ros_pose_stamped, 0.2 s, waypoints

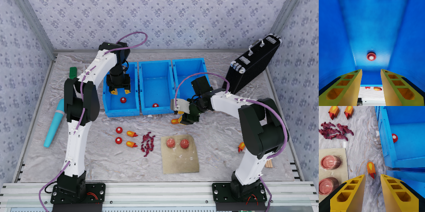R 313 -98 54, 11 55 -83, 99 -5 10, 32. L 430 169 76, -8 -2 -100, 8 -100 1, 38. Camera -164 -2 934, 52 0 -86, -1 -100 0
right_pose: {position: {x: 0.3130, y: -0.0981, z: 0.0535}, orientation: {x: -0.684, y: -0.669, z: -0.240, w: 0.165}}
right_gripper: {position: 0.0315}
left_pose: {position: {x: 0.4295, y: 0.1690, z: 0.0764}, orientation: {x: 0.998, y: 0.042, z: -0.041, w: 0.006}}
left_gripper: {position: 0.0376}

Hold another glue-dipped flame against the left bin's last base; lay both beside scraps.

right_pose: {position: {x: 0.3108, y: -0.0986, z: 0.0521}, orientation: {x: -0.681, y: -0.668, z: -0.245, w: 0.173}}
right_gripper: {position: 0.0319}
left_pose: {position: {x: 0.4305, y: 0.1693, z: 0.0700}, orientation: {x: 0.998, y: 0.037, z: -0.043, w: 0.002}}
left_gripper: {position: 0.0372}
